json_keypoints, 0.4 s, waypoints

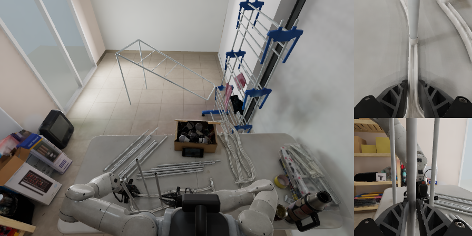R 194 166 194, 13 99 -1, 99 -13 0, 12. L 267 343 13, -1 -53 -85, -100 3 0, 14. Camera -107 80 1196, 68 1 -74, 3 -100 1
{"right": {"points": [178.5, 46.8, 194.4, 178.5, 167.9, 193.6, 209.8, 163.8, 193.7]}, "left": {"points": [269.2, 407.0, 114.9, 250.2, 343.6, 13.4, 284.6, 342.4, 13.5]}}

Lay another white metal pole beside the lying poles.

{"right": {"points": [177.3, 46.4, 202.6, 183.5, 166.7, 202.7, 203.3, 164.0, 202.7]}, "left": {"points": [269.8, 406.6, 115.3, 257.5, 343.1, 13.7, 277.5, 342.4, 13.7]}}
